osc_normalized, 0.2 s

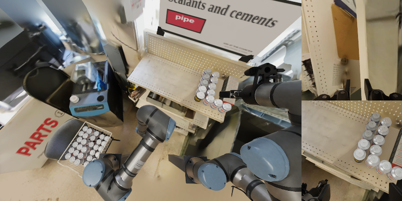R 368 -359 409, 47 1 -88, 2 -100 0, 88. L 404 -141 -236, 61 -36 -71, 61 -35 71, 25. Camera 120 2 874, 41 2 -91, 3 -100 -1

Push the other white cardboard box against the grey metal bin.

[0.000, 0.000, 0.000, 0.000, 0.000, 0.000, -1.00, 0.123, 0.335, 0.039, -0.002, 0.002, 0.022, 0.43]
